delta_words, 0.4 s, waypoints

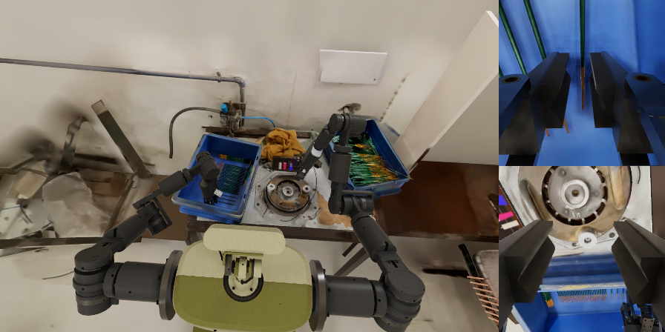R 220 987 647, -19 98 7, -36 0 -93, 41. L -162 1212 618, 2 100 -7, -42 -5 -91, 14. Camera 1252, 1 82 57, 100 -1 0

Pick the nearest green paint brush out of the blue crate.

R left 3 down 1 near 1 tipaway 0 close 1 L left 4 down 18 near 3 tipaway 0 open 1
